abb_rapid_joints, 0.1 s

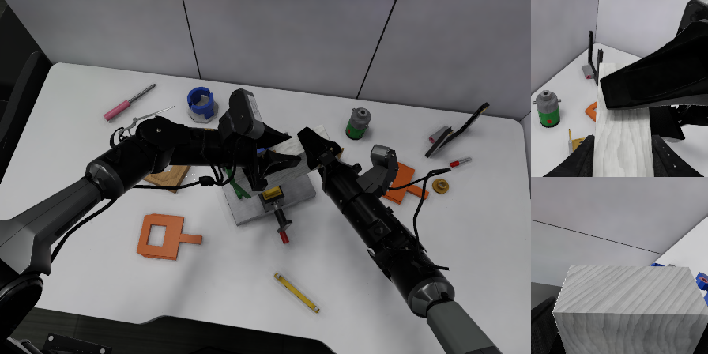R joints 24 94 -50 -34 -30 99, 417 -77 258, 76 60 -22, 1 -36 -93, 81. L joints -26 106 -81 -78 42 88, 400 -35 266, 30 -86 -41, -91 -39 15, 35. Camera 101 -46 870, 38 6 -92, 16 -99 0
T_ROB_R: MoveAbsJ [23.6,94.1,-49.8,-34.2,-29.9,98.8], vmax, fine, tool0;
T_ROB_R: g_MoveTo 81.1;
T_ROB_L: MoveAbsJ [-25.9,106.0,-80.7,-77.8,41.7,88.2], vmax, fine, tool0;
T_ROB_L: g_MoveTo 34.8;

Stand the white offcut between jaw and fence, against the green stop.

T_ROB_R: MoveAbsJ [21.7,88.3,-44.5,-36.6,-28.9,99.2], vmax, fine, tool0;
T_ROB_R: g_MoveTo 80.9;
T_ROB_L: MoveAbsJ [-25.8,105.9,-80.9,-77.9,41.7,88.1], vmax, fine, tool0;
T_ROB_L: g_MoveTo 0.0;
